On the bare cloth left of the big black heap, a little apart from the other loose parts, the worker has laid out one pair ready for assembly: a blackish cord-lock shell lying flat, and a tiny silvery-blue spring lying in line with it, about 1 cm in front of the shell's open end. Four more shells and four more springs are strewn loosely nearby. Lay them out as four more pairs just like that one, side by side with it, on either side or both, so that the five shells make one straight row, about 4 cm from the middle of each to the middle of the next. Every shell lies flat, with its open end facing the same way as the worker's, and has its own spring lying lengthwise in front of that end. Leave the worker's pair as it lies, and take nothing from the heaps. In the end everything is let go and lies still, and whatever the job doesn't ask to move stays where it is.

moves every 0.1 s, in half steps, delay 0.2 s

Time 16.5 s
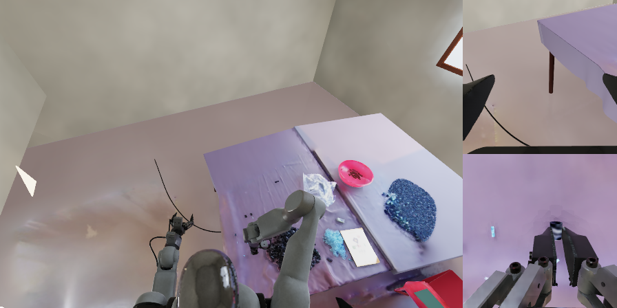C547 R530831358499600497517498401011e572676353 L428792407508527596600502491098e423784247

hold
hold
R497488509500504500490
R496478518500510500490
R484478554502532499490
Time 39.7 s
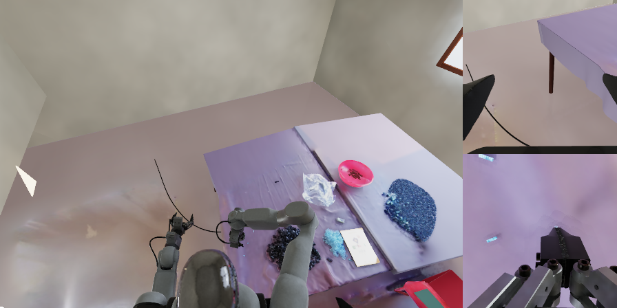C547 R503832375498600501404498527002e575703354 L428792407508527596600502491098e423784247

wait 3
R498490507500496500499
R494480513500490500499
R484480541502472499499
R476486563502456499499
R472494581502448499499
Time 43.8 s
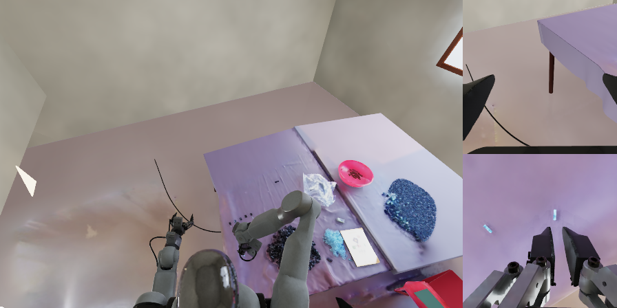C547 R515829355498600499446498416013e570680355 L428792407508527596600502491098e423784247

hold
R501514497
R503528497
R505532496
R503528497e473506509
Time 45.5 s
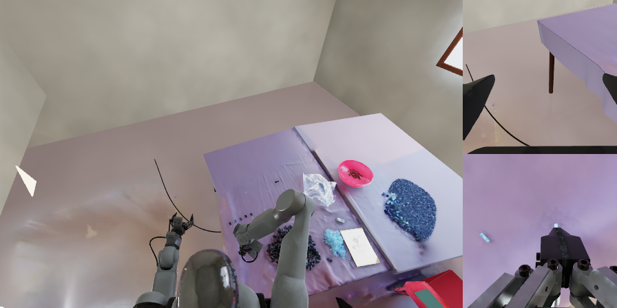C547 R516832355498600499446498416002e565678356 L428792407508527596600502491098e423784247

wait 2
R499490509500504500499
R496480518500506500499
R485480558502518499499
R477484590502528499499
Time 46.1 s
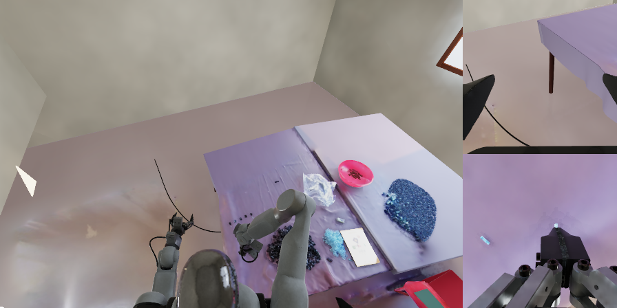C547 R516831355498600498445497417002e565678356 L428792407508527596600502491098e423784247

R470492619504534501499
R467498629503538501499
R468500633503540501499
R469500635504540501499
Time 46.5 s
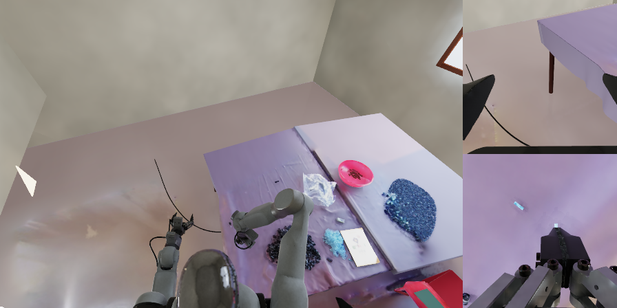C547 R513828369498600498431497428002e563678356 L428792407508527596600502491098e423784247

R474500625504536499499
R475500616504534499499
R482514580504522501499
R490528547503510501499
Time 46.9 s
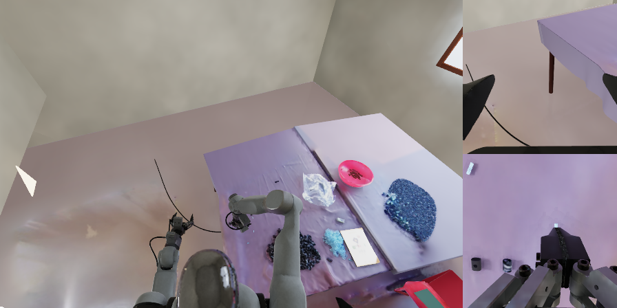C547 R505828395498600498412498453002e554685359 L428792407508527596600502491098e423784247

R496532514
R496526508
R497518503
R496514501
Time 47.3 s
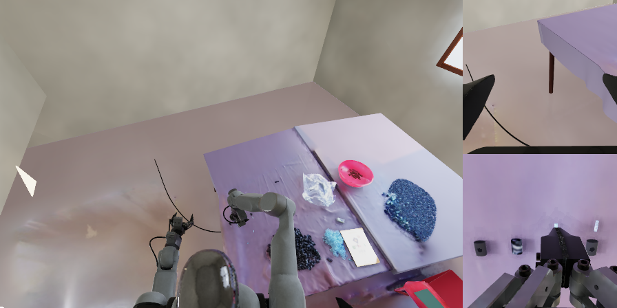C547 R504833404498600500409498459002e550692361 L428792407508527596600502491098e423784247

R498506501
hold
hold
hold
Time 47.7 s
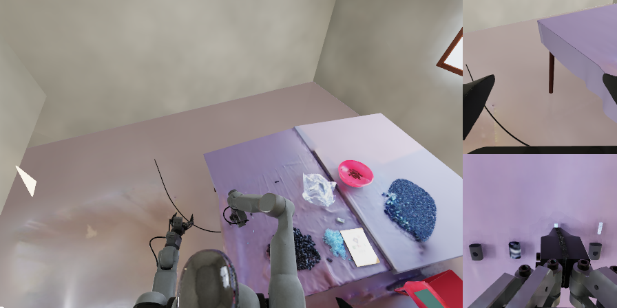C547 R504835404498600500409498459002e549693361 L428792407508527596600502491098e423784247

hold
R497500499500500500514
R497498499500500500513
R499488498500500500509
R500480500
R505472496500494500500
R509468489500488500500
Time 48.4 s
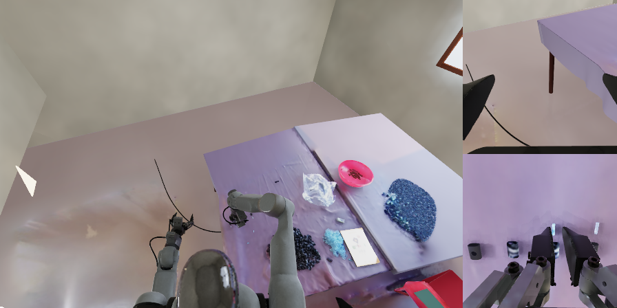C547 R503833404498600500409498459013e549692361 L428792407508527596600502491098e423784247

R518474465500464500500
R528482444500440500500
R537492422497428499500
R539496415496422499500
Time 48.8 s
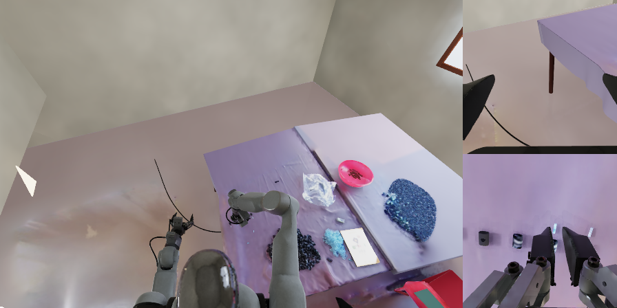C547 R506828400498600501419499441013e553686360 L428792407508527596600502491098e423784247

R541500413496420499500
R546500415498420501500e506446485
R543500418497426499500e502452487
R543498425497432497500
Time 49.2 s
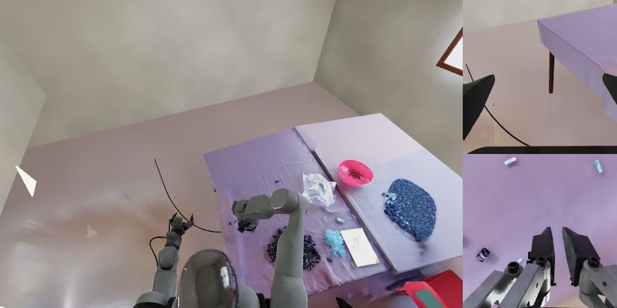C547 R516828386498600500466499406013e559678357 L428792407508527596600502491098e423784247

R523504448496458499500
R517510469497480499500
R504508488500490500500e516510499
R502504493e518510498
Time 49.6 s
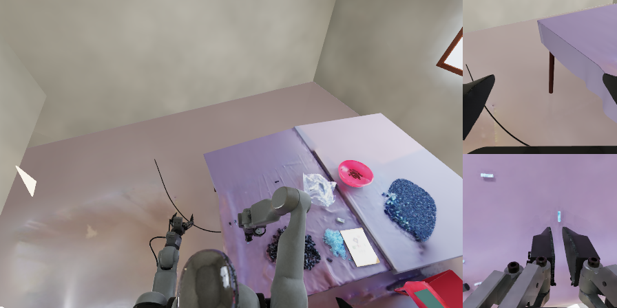C547 R523828374499600498505498400013e559671355 L428792407508527596600502491098e423784247

R497500497
hold
hold
hold
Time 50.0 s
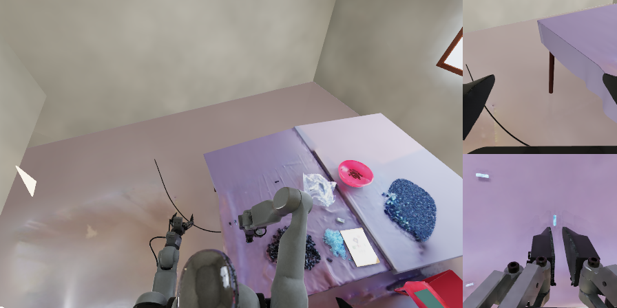C547 R524829373500600498508498400013e560673355 L428792407508527596600502491098e423784247

R500514500
R503528501
R505530503
R504526505e516530503
R502518506e520526502
R499510503
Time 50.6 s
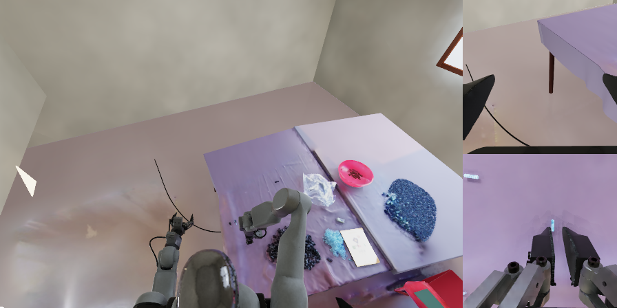C547 R524833373500600497508497400013e561676356 L428792407508527596600502491098e423784247

R499506503501500502487
R499506503501500502487
R501502504502500499494
R501500504
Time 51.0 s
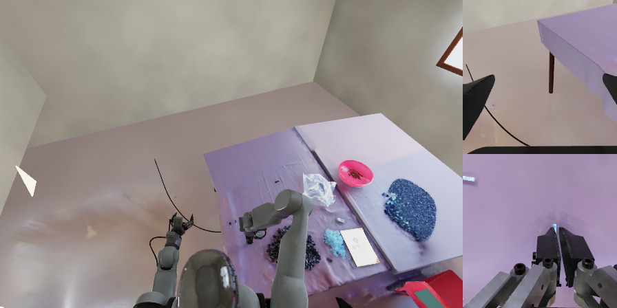C547 R524835373499600497508497400007e563679357 L428792407508527596600502491098e423784247

R501486504
R500470500
R499476503e515486493
R499492503e511498496
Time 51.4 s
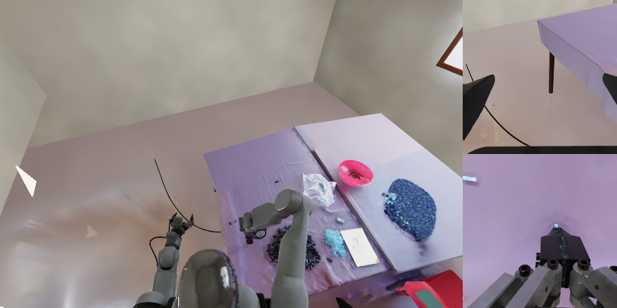C547 R525834373500600498508498400002e563678356 L428792407508527596600502491098e423784247

hold
hold
hold
hold
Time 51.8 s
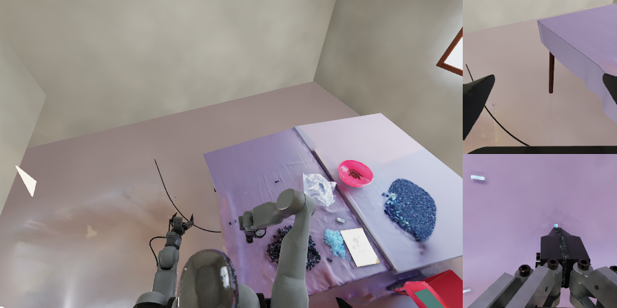C547 R524831373500600498508498400002e565677355 L428792407508527596600502491098e423784247

R498490507500506500499
R498478513500514500499
R491476543501538502499
R485482568503560501499
R482492590504574499499e486522509
R478498592502580499499e471526514
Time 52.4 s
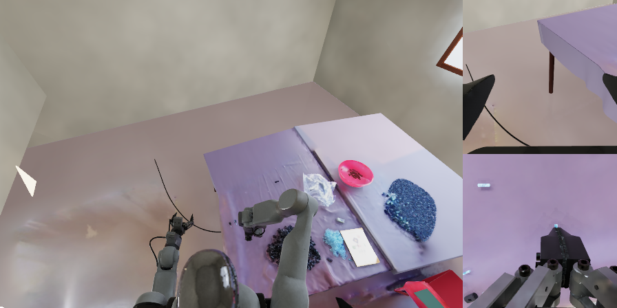C547 R523828377499600497487497401002e566677355 L428792407508527596600502491098e423784247

R481498601504580499499
R482498599504580499499
R482498590504574499499e458528514
R480498585504568499499e447520513
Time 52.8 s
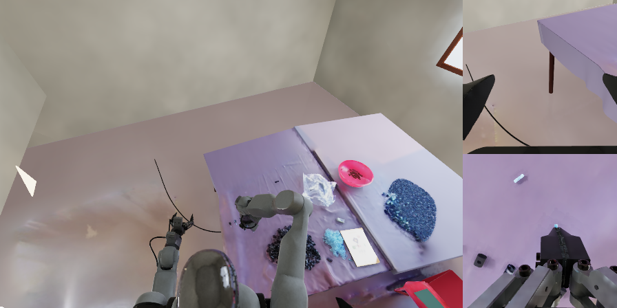C547 R517828393498600498434497425002e563683357 L428792407508527596600502491098e423784247

R495514563503544497499
R504532537502522499499
R502532512502508499499
R500524506
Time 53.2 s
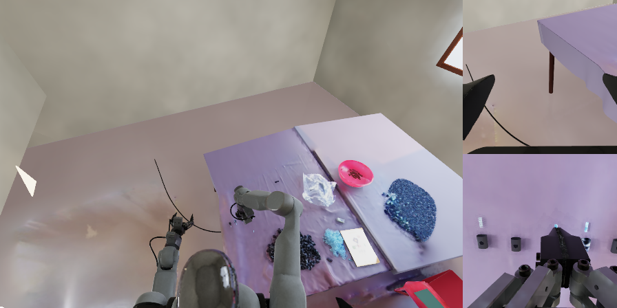C547 R513829407497600499409497458002e556689360 L428792407508527596600502491098e423784247

R499516504
R501512504e482504502
R501506504e484498501
R503500503
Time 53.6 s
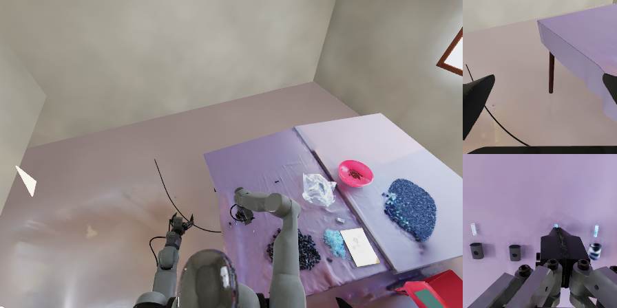C547 R513834408497600500408497460002e555693360 L428792407508527596600502491098e423784247

R502498506
R501498504
R501498504
R501498504
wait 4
R501498502500500500514
R500496500500500500513
R500488500500500500509
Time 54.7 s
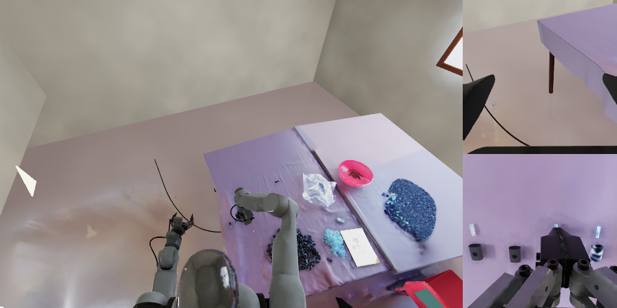C547 R513835408498600500408498460003e553693360 L428792407508527596600502491098e423784247

R499480498
R508476491498506501500
R516474484498510501500
R541480463500528500500
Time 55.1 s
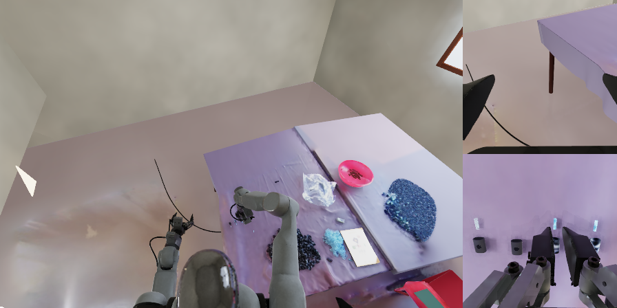C547 R513832409498600501409498460013e553691360 L428792407508527596600502491098e423784247

R560484444500544500500
R575496429496548499500
R571500428496548501500
R548506446498532501500
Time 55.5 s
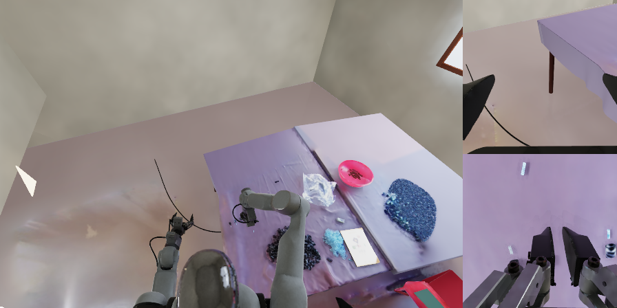C547 R520828404498600502402498480013e562685358 L428792407508527596600502491098e423784247

R526510464497514499500
R505506484
R504502494
R501502496
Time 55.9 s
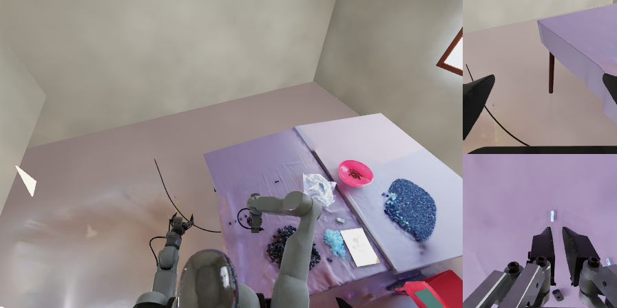C547 R530829394498600501400498504013e571682354 L428792407508527596600502491098e423784247

R501502496
R501502497
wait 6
R499514498
R501528496
R499530496
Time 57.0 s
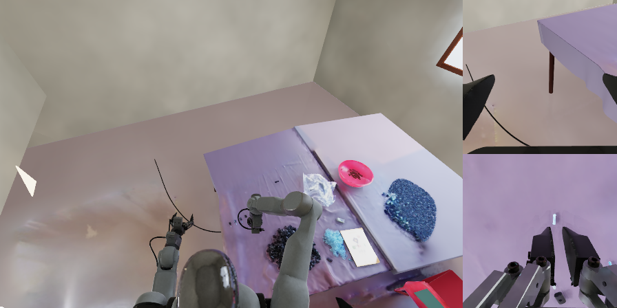C547 R530829394498600501400498504013e572682354 L428792407508527596600502491098e423784247

R497524499
R499516503
R499510503
R499504503500500500487
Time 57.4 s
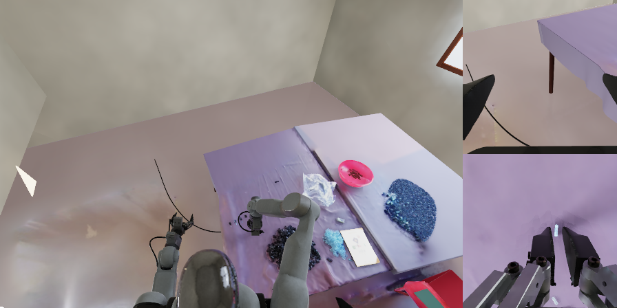C547 R530834393498600501400498505013e571686355 L428792407508527596600502491098e423784247

R499504503500500500487
R501502502502500499494
hold
R500486500
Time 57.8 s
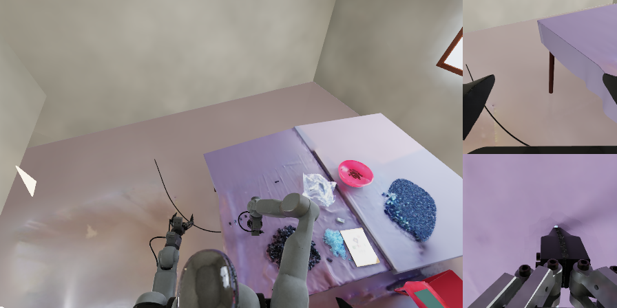C547 R530835393498600501400498505002e571686355 L428792407508527596600502491098e423784247

R499470498
R499476503
R499490503
hold
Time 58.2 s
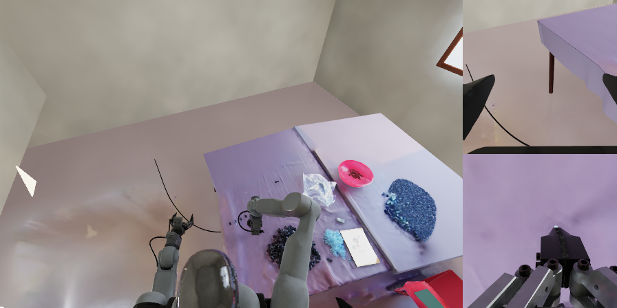C547 R530832393498600501400498505002e571684355 L428792407508527596600502491098e423784247

hold
R496488508500496500499
R492480515500490500499
R477478550501472502499
R463482578501456502499
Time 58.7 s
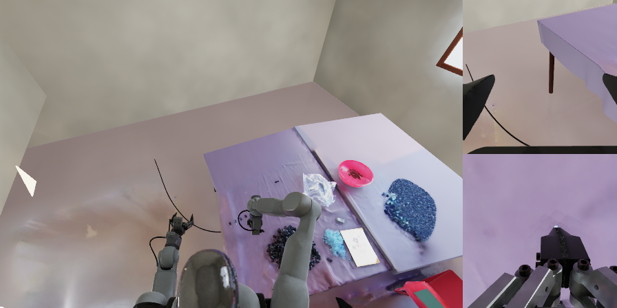C547 R530831393499600500400499503002e570684355 L428792407508527596600502491098e423784247

R459490594503452501499
R463496590503452501499
R475512565504470501499
R485526539503486501499
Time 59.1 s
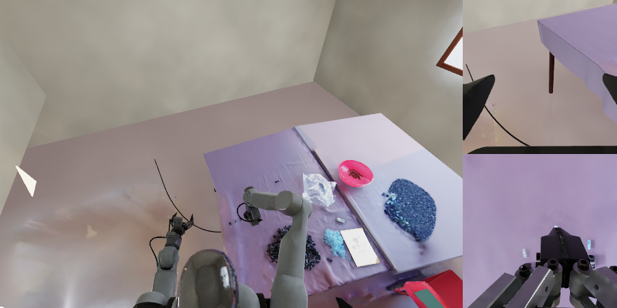C547 R524828406498600499405498470002e563686358 L428792407508527596600502491098e423784247

R494530513500494500499
R501524508
R501516504
R499512503e482502502
